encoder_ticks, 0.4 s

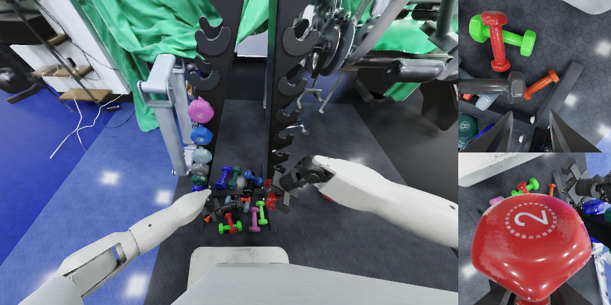R joints -34 -61 59 128 24 8 72, 363 -120 587, -1 34 -94, 40 87 31, 29. L joints 17 38 -62 -86 -55 -21 64, 361 152 245, -13 -7 -99, -41 91 -1, 39. Torso joints -611. Base. Camera 159 58 1161, 57 -1 -82, 0 -100 0
1664,1353,2722,3510,2325,2134,2866,29,2237,2486,1342,1068,1421,1808,2777,39,-611,0,0,2048

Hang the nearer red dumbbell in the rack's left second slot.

1599,1244,2626,3530,2154,2274,2864,0,2240,2436,1329,1115,1413,1811,2776,39,-611,0,0,2048
